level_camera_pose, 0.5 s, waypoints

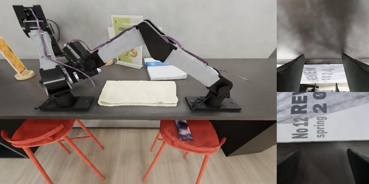R -325 315 524, -63 47 62, 71 1 71, 87. L -525 331 694, 11 99 -10, 67 0 74, 68. Camera 343, 0 64 77, 100 0 0
R419579381437547562571501571087 L369583423511599490567500574068

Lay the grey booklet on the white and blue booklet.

R420582381438549561570501571087 L377586415517597485570499571068
